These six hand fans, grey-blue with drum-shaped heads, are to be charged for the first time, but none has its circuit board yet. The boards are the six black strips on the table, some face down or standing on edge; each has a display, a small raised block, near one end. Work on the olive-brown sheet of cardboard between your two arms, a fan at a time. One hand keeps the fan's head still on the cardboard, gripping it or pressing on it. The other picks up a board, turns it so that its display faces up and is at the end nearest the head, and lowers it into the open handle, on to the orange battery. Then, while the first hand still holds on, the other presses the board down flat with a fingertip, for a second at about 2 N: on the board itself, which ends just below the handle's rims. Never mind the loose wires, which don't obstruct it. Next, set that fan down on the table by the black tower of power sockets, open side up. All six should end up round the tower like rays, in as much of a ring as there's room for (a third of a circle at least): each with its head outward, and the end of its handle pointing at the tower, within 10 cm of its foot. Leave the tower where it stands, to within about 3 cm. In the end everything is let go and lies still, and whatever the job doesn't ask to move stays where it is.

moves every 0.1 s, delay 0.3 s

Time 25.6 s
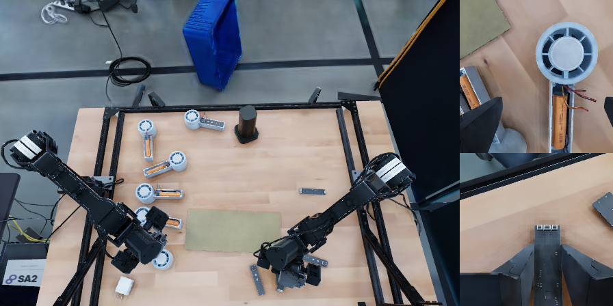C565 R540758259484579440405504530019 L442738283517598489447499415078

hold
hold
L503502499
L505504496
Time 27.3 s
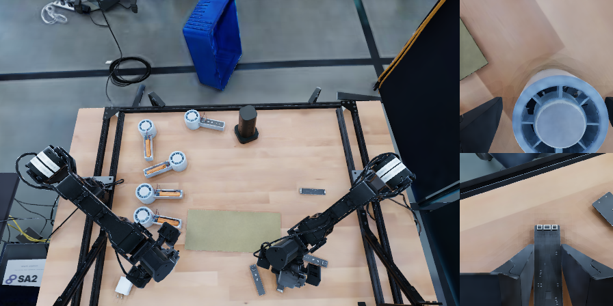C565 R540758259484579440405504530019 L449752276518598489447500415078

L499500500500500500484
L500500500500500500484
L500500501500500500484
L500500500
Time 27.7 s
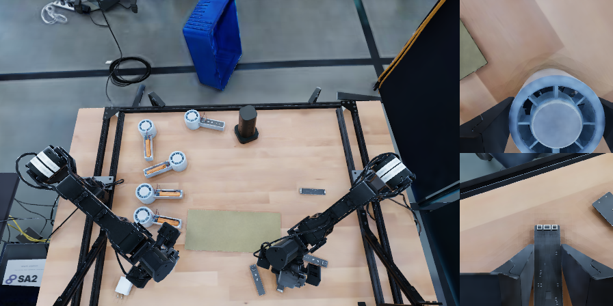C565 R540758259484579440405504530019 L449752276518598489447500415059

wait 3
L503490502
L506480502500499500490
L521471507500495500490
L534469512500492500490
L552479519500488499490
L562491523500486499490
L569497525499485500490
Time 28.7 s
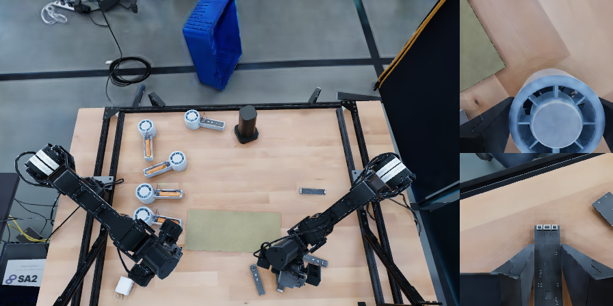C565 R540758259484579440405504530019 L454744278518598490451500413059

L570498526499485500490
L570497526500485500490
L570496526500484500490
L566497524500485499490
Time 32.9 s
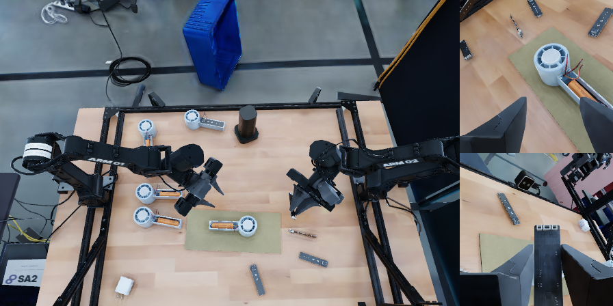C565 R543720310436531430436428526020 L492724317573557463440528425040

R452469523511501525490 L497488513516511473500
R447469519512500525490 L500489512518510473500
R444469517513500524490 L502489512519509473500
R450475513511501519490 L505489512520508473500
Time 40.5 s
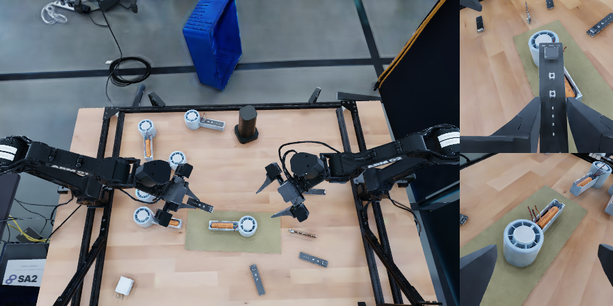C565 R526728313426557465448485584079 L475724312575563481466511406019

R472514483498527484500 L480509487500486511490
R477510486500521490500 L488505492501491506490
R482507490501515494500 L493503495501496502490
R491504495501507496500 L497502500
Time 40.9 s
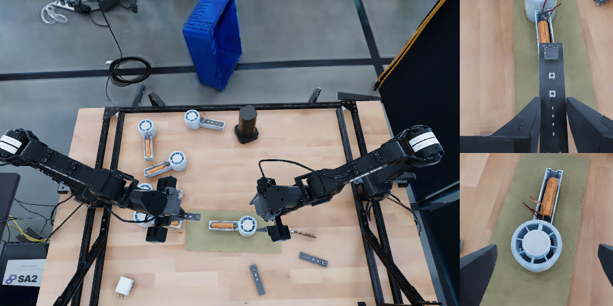C565 R518734304438577486483504598079 L465729305561579494492499400019

R496501497500503499500
hold
hold
hold
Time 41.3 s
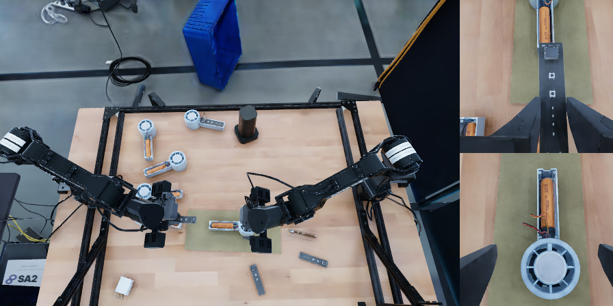C565 R513737301443582498501503600079 L462730303558581499497500400019

hold
R500504501 L504503499
R500507501 L509504500
R501513502 L520510499500499501490
R502516502 L529513499
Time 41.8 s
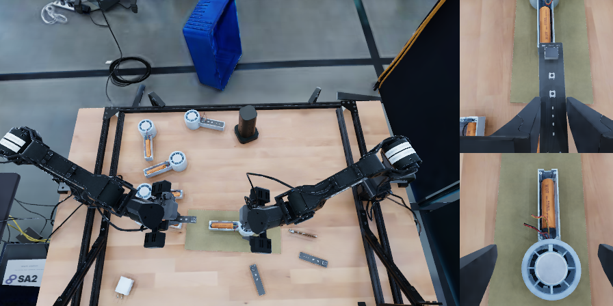C565 R512737301443582498501504600079 L462730303558581499498500400019

R502520503 L535515499
R502521502 L537517499
R501519501 L539518498
R500516500 L539518499
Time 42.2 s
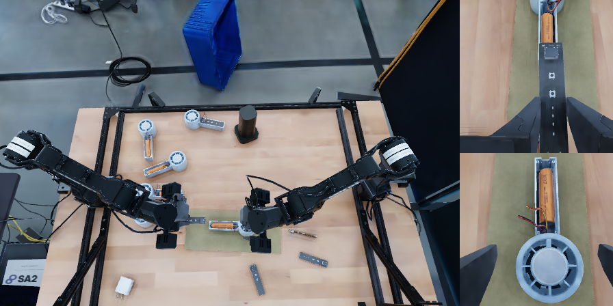C565 R513742301443582498502504600079 L471734303557582500499500400019

R500512500 L535515498
R500509500 L531514499500501499490
R500503499500500500464 L520510499
R500501499500500500464 L511506500
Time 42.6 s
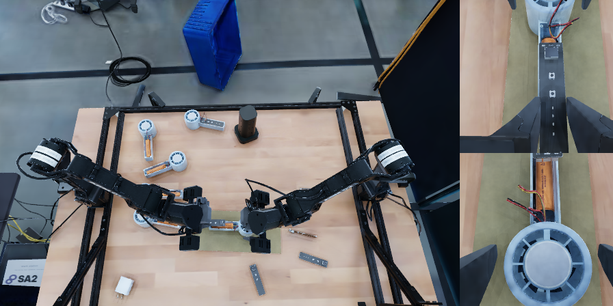C565 R513749302443582498502504600079 L485742303557582499499500400019

R500500500500500500475 L505501500
R500500500500500500484
R500500500500500500484
R499499500500500500484
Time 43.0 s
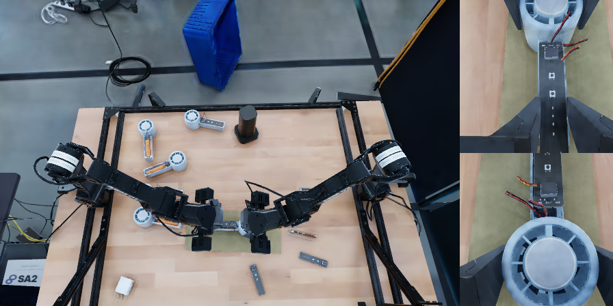C565 R513751302443582498502504600059 L492746303558582499498500400019

hold
L502500500
L503500499499500500490
L503501499
L503502499
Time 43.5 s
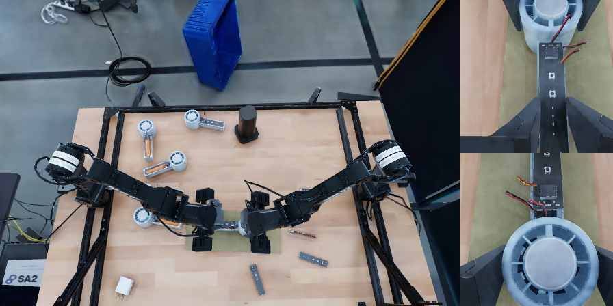C565 R514751302444583498502504600059 L493746303558582499498500400019

L502505500
L501505500
L500505500
L500505500
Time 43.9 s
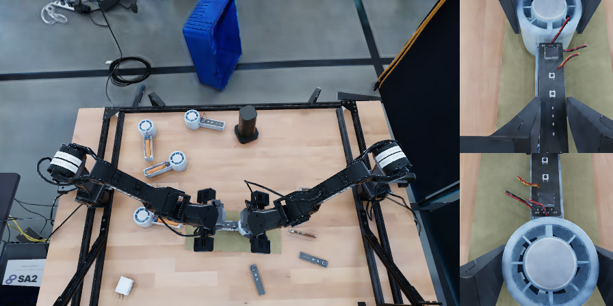C565 R513751302444583498502504600059 L494746302558582498498499400019

L499503500
hold
hold
hold
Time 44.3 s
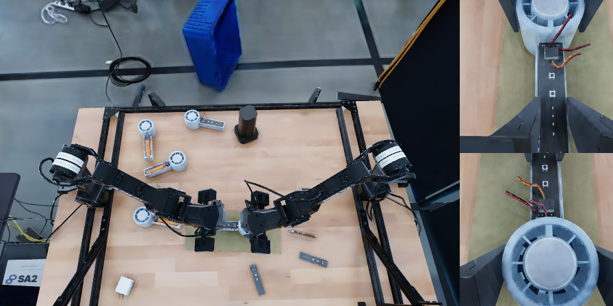C565 R513751302444583498502504600059 L494748302558582498498499400019

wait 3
L500500500500501500514
L500500501500500500513
L500500500499500500510
hold
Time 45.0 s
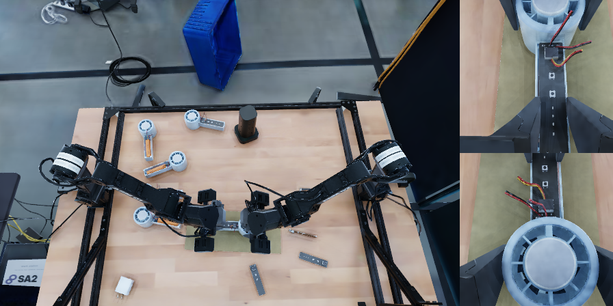C565 R513751302444583498502504600059 L494748302558582498498499400020

hold
hold
hold
hold
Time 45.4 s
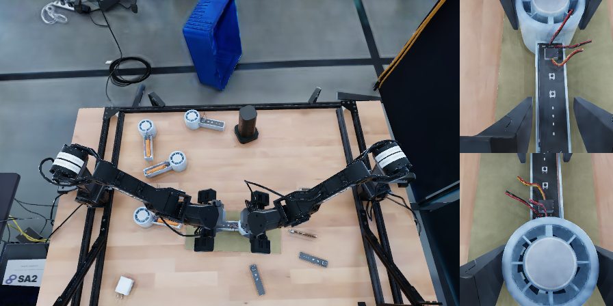C565 R513751302444583498502504600059 L494748302558582497498498400031

L500497500
L501494501
L503495506
L505498512
L505501512
L504503509
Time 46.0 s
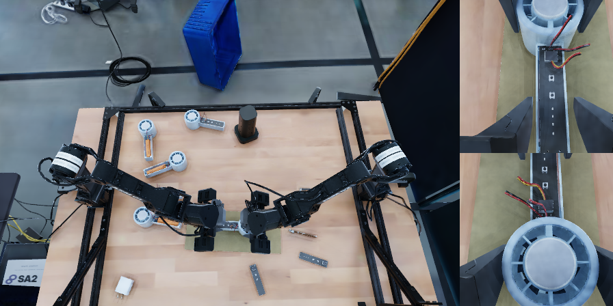C565 R513751302444583498502503600059 L494747303558582498498498400031

L502506504
L501507501
L500506500
L499504500
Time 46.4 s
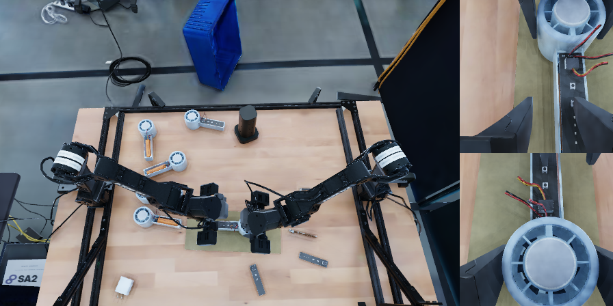C565 R513751302444583498502503600059 L496747307558581498498498400031

L498502500
L499502500
L499502501
L499502500
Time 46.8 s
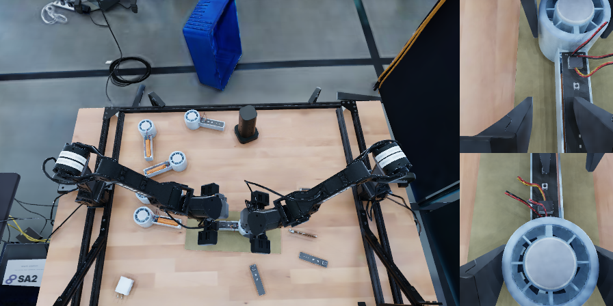C565 R513751302444583498502503600059 L496748307558581498498498400031

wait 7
L497496501501500500500
L494491503501501500500
L485487512506507503500
L479484521511512506500
R503494502 L467490536516521512500
R507488504 L460494546519527516500
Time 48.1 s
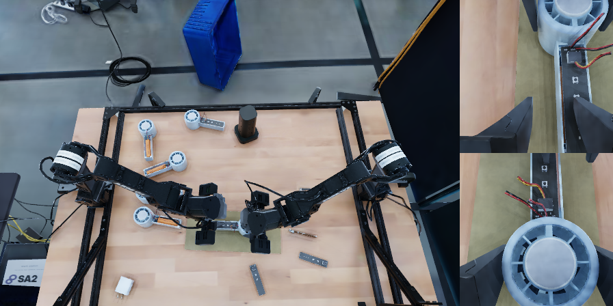C565 R513751302444583498502503600059 L494747308557582498496500400031

R519488513 L454495553518531518540
R530490522 L453495554515533519540
R542496534500498499490 L452494557509531519536
R548499540 L451495557505530519516
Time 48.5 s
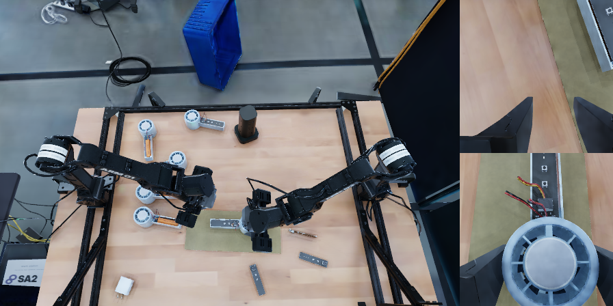C565 R517747304443582498502504600059 L477744325537593502459518411043

R549503544 L452494557498527516506
R547501545501498500490 L452494556494525513500
R543500547 L452494556489522509500
R541500547 L453494555486520505500
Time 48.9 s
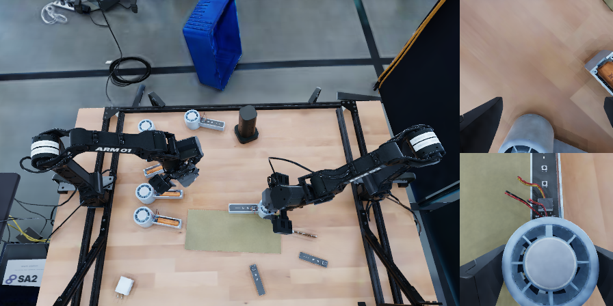C565 R532746317444583497501504600059 L459742344513599498426508434078

R536500548500498500490 L453493556484519499500
R533500549 L453493555482518495500
R529499549500497500490 L460494548485515491500
R526499550 L466494541487513489500
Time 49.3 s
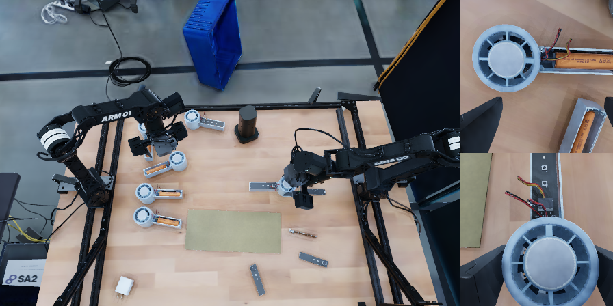C565 R549745336444583497499504600059 L440740366499598479409490459078

R522499551 L479495527492508491500
R519499552500498500490 L487497517496505494500
R514498553 L496498508499502497500
R512498554500498500490 L499499504
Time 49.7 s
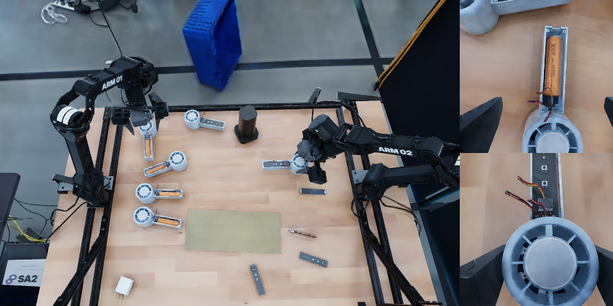C565 R560745357443582495497504600059 L424738383504591458402495480078

R508498553
R505498552500498501490
R501503541
R500507532
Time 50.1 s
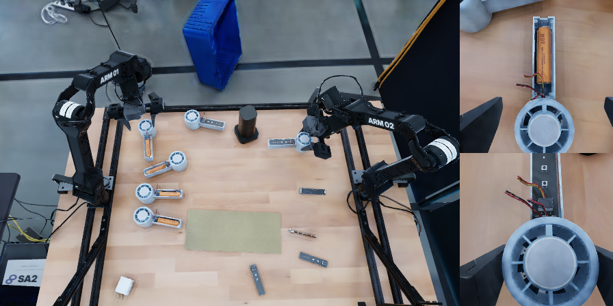C565 R566744378443582493495505600059 L422738386506589455401498483078

R500514517
R499516508
R499516502
R499512501
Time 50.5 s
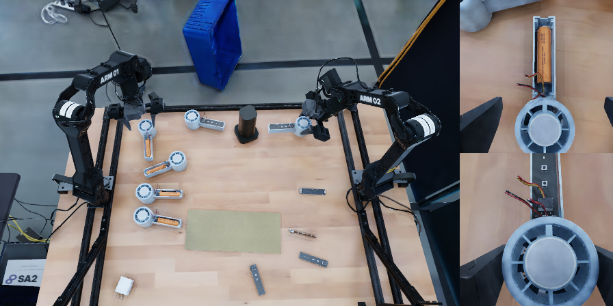C565 R567746394443581492493505600059 L422738386506589455401498483078

R500506500500500500521
R500502499500500500521
R500500499500500500517
hold
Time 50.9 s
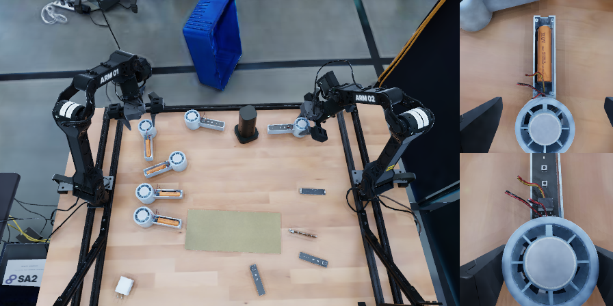C565 R566752395442581492493505600060 L422738386506589455401498483078

hold
hold
R500490500
R500481500
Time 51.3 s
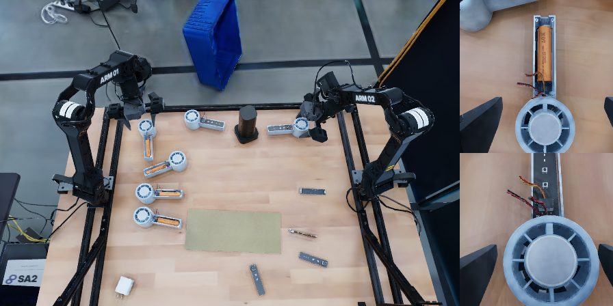C565 R566752395442581492493505600079 L422738386506589455401498483078

R499472500
R499471496500499500500
R495483484500495499500
R491496472500491497500
R485503454501484496500
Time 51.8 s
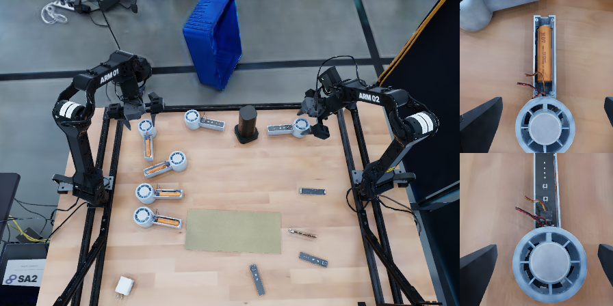C565 R566744394442581492493505600079 L422738386506589455401498483078

R481504442501479495500
R479505432502474494500
R479505429503471494500
R478504428503468495461
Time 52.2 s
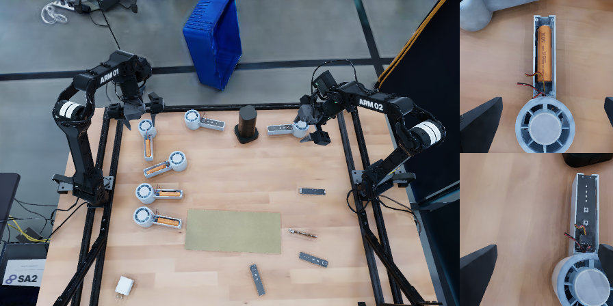C565 R562741381448584484477504597079 L422738386506589455401498483078

R478505428503466495461
R479504428504465496472
R478504428505465496492
R478504429506466496500
